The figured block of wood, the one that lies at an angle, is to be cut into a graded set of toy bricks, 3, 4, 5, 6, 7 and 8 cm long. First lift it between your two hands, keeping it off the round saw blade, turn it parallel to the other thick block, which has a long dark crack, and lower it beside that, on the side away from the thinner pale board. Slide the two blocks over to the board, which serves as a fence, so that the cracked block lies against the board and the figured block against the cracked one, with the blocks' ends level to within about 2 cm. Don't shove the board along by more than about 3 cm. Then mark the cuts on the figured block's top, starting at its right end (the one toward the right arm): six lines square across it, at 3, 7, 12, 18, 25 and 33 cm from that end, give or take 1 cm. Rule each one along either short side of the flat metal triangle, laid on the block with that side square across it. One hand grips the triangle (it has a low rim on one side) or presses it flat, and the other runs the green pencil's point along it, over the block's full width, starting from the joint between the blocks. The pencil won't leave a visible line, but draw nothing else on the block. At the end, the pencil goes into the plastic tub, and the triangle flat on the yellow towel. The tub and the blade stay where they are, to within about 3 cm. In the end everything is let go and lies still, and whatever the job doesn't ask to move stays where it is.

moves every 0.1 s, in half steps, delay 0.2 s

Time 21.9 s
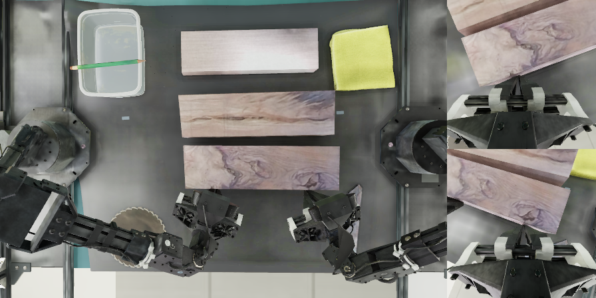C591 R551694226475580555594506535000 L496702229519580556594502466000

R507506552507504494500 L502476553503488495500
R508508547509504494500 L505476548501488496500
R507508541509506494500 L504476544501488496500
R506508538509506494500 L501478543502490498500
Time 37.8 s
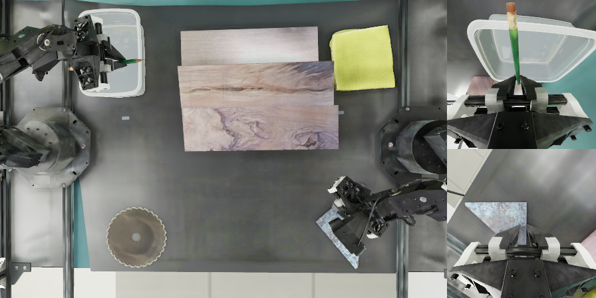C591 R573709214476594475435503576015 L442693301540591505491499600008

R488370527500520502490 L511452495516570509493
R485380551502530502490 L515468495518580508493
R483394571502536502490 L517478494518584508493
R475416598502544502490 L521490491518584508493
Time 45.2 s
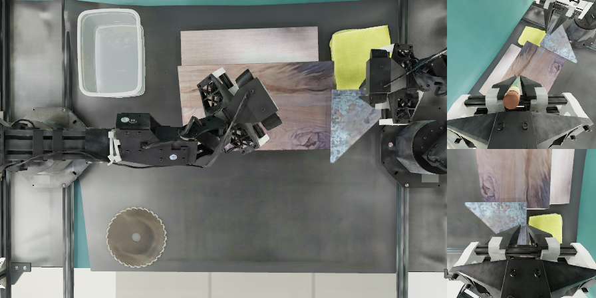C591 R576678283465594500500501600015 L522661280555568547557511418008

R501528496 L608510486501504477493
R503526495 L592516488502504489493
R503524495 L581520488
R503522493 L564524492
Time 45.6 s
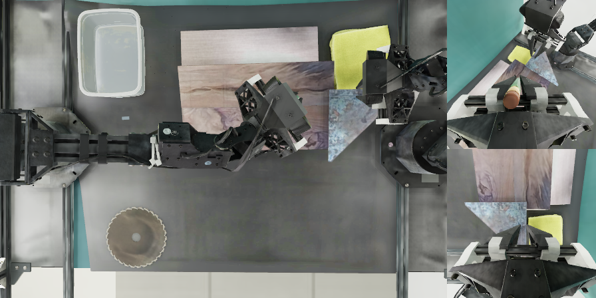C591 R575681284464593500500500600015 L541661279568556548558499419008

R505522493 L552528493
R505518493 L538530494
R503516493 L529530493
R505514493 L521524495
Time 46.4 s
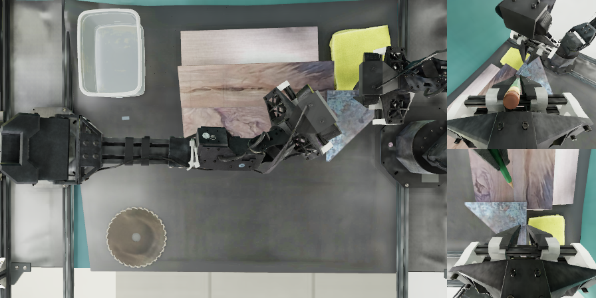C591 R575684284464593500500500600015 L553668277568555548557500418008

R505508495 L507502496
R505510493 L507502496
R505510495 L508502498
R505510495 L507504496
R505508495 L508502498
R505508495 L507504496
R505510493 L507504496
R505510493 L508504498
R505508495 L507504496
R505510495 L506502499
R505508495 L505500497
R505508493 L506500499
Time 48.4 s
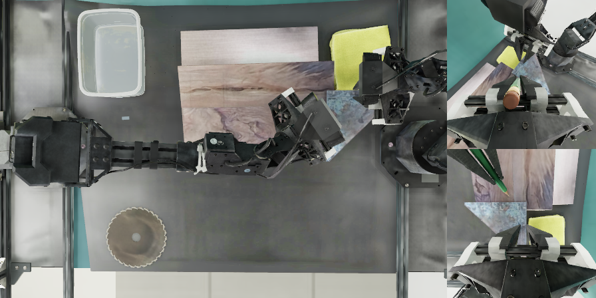C591 R575684284464593500500500600015 L556672274568556547557499418008

R507512492 L505526503500502500493
R507512492 L503536503501500504493
R505510495 L498540502499500506493
R505510493 L495538503499500506493
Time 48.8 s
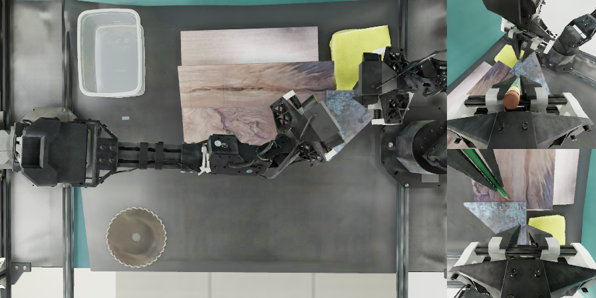C591 R575685284464593500500500600015 L557675274569556546556499417008

R507510494 L495532503
R507510494 L495532503
R507510494 L495534503497500507493
R507510492 L495532505497498507493
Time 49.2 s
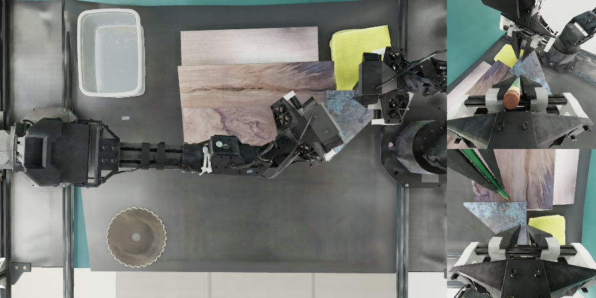C591 R575685284464593500500500600015 L558676274569555547556500417008

R507512494 L495534503497498507493
R505510495 L495532505497498507493
R505508493 L497532503
R505510493 L497532503
R505508495 L497532503
R505508495 L495532505
R505510495 L497532503
R505508495 L495532505
R505510493 L495532505
R505508495 L495530503
R505508495 L495532503
R505510495 L495532503
R505510493 L497532503
R505508493 L498526502
R505508495 L500520502499500504493
R505508495 L500520490
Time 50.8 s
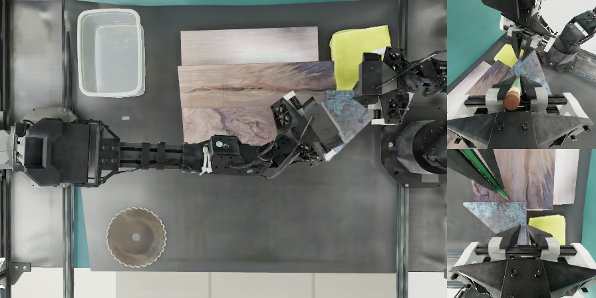C591 R575685284464593500500500600015 L558676274569556547556500417008

R507510494 L500520480
R505508495 L500520461
R505508493 L500514443
R505510493 L500518428
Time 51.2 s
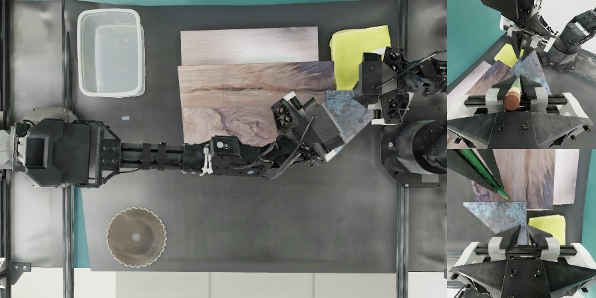C591 R575685284464593500500500600015 L558676273568556547557500418008

R505508495 L503518420
R505508495 L503514421
R505510495 L502512428
R505510495 L503512432
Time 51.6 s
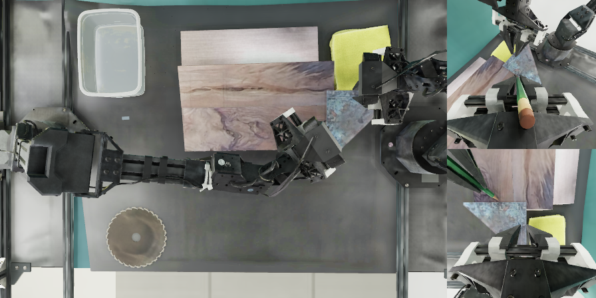C591 R575685284464593500500500600015 L557677264567557547557501418008

R505510493 L503510432
R505508495 L501510440
R505510493 L500508443
R505494495 L500480453500502498493
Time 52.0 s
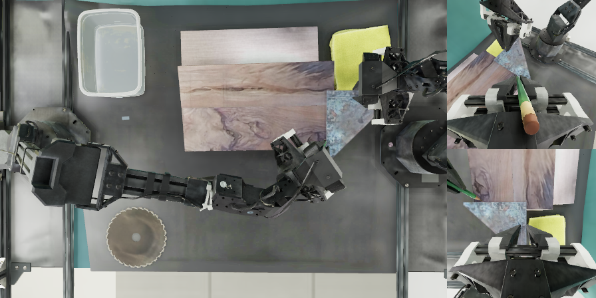C591 R575685284464593500500500600015 L558677254567557547557501418008

R505480495 L500452461499502494493
R503472495500496500490 L486422485
R494464499503498505490 L474400502
R484472500503500505490 L454410523
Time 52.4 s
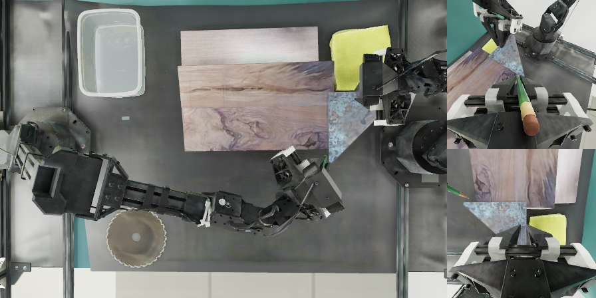C591 R576684283466594498499501600015 L557675246568557546556500417009

R473484500 L437444530
R463492498 L440476561
R456498495 L448486587
R456500495 L468492614
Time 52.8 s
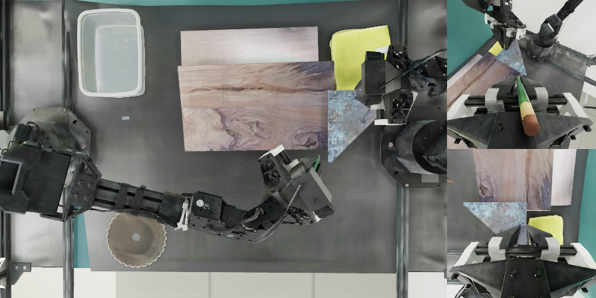C591 R574681283464593500500500600015 L549665247569557545555499417009

R458500497 L484496622
R469506497 L497506607
R477510499 L503510589
R485514497 L507520558
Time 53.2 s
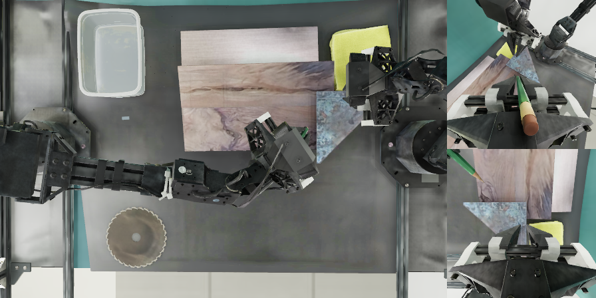C591 R568682283464593499499500600015 L544665264569556546556499417009

R491518496 L509534541
R496522493 L510546525
R498526492 L508556517
R498518492 L503550516
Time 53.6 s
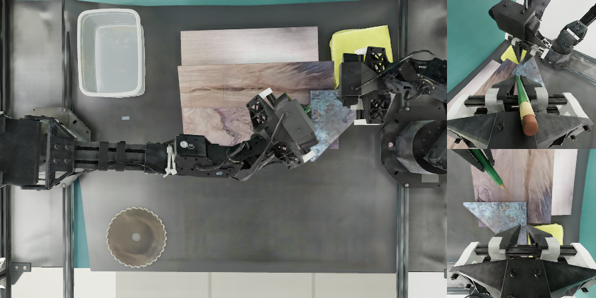C591 R565684284463593501500499600015 L546667273570555546556498417009

R502514491 L503544512
R502514491 L499542513
R502514491 L495548515501498506493
R502512491 L495542513500498508493
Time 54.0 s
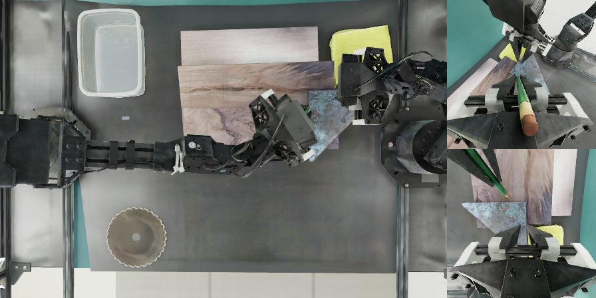C591 R565685284462592501500499600015 L547673274570555545555498417009

R504514491 L493538514500498508493
R502514491 L495526513499498506493
R502512491 L495522513
R502512491 L495520513
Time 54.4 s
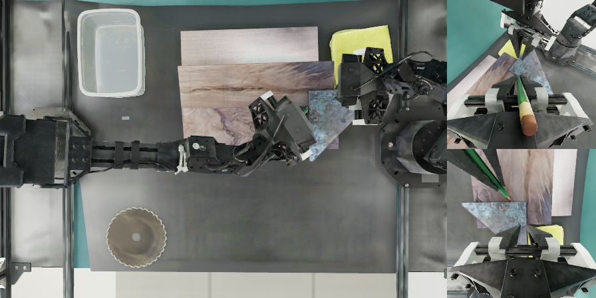C591 R565685284462592501500499600015 L547677274569556545555499417009

R504514491 L495518513
R504514491 L495516513
R502514491 L495518513
R504514491 L495518513
R504512491 L495518513
R503512493 L495514513
R502512491 L497514513
R502512491 L497516513
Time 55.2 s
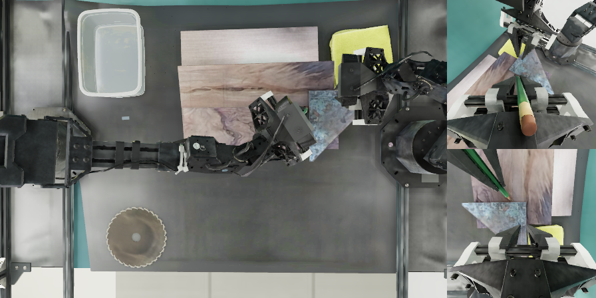C591 R565685284462592501500499600015 L547678273569556545555499417009

R504514491 L497514513
R503512493 L495514513
R502512491 L497512513
R504514491 L496514511
R502512491 L496514511
R502512491 L496514511
R502512491 L497514513
R502512491 L496514511
R504514491 L497512513
R504512491 L497514513
R502512491 L496514511
R502512491 L497514513
R504514491 L497514513
R504514491 L498516509
R502512491 L498522502
R502512491 L498520492
R504514491 L500516482
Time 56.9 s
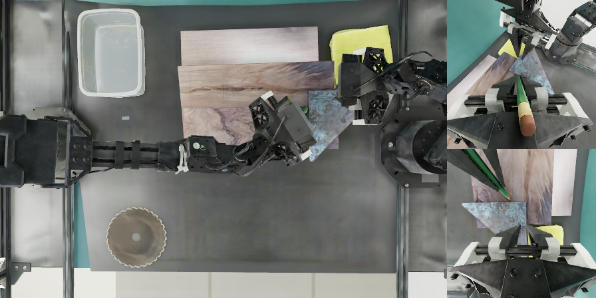C591 R565685284462592501500499600015 L547678274569556545555500416009

R504514491 L500514463
R504514491 L499514441
R502512491 L500514426
R502512491 L502514407
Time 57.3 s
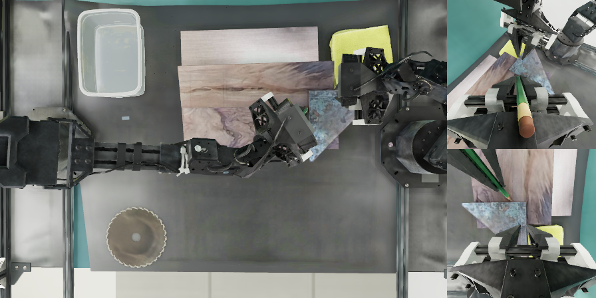C591 R565685284462592501500499600015 L547678273568556547557501418009

R504514491 L505512392496506501493
R504514491 L507512382496508501493
R504514491 L507512374496510499493
R502512491 L506512370496510499493
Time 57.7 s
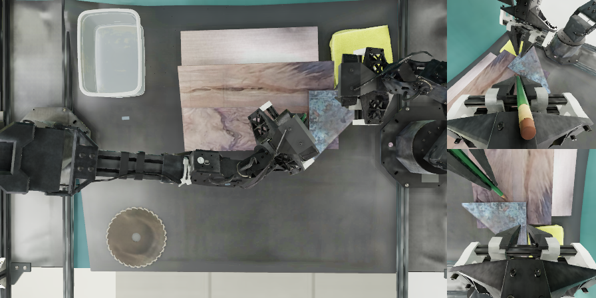C591 R565685284462592501500499600015 L546678269565556551560502420009

R502512491 L502510381494510499493
R502512491 L500510389494510501492
R502512491 L499510404496508501492
R504514491 L499510414496508499492
